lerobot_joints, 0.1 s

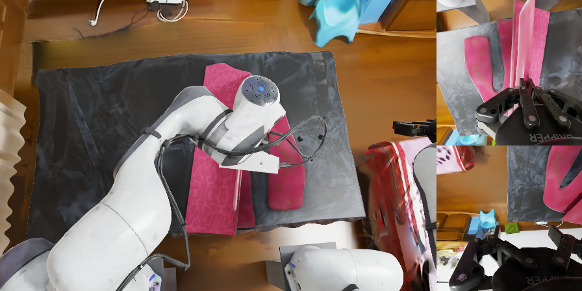R joints -6 -51 -30 -149 -8 128 -27, 355 -526 409, 50 3 -87, 2 100 5, 88. L joints -27 -8 -20 -118 -3 108 -37, 335 -74 348, -3 3 -100, 19 98 2, 9. Camera 69 12 1223, 31 -2 -95, -8 -100 0
{"right_j1.pos": -5.6, "right_j2.pos": -51.0, "right_j3.pos": -30.0, "right_j4.pos": -149.2, "right_j5.pos": -7.8, "right_j6.pos": 128.2, "right_j7.pos": -26.7, "right_grip.pos": 100, "left_j1.pos": -27.4, "left_j2.pos": -8.0, "left_j3.pos": -20.0, "left_j4.pos": -117.6, "left_j5.pos": -2.8, "left_j6.pos": 107.8, "left_j7.pos": -36.7, "left_grip.pos": 11}

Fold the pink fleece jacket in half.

{"right_j1.pos": -5.6, "right_j2.pos": -50.0, "right_j3.pos": -30.1, "right_j4.pos": -148.2, "right_j5.pos": -8.6, "right_j6.pos": 128.1, "right_j7.pos": -27.4, "right_grip.pos": 100, "left_j1.pos": -29.4, "left_j2.pos": -2.3, "left_j3.pos": -23.3, "left_j4.pos": -118.8, "left_j5.pos": -0.8, "left_j6.pos": 116.5, "left_j7.pos": -43.9, "left_grip.pos": 0}
